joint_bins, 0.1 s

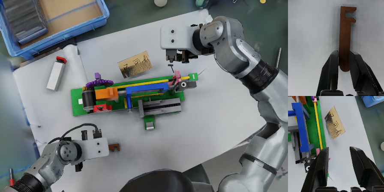R joints -95 -67 57 11 37 44 68, 354 -126 192, 24 49 -84, 94 -31 9, 31. L joints -97 88 -116 -29 -36 17 -37, 181 147 22, -7 -36 -93, -99 15 2, 16. Camera 155 4 824, 17 -5 -98, -30 -95 0

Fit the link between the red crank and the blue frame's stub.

128 128 128 128 128 128 128 100 129 127 128 129 127 128 129 0
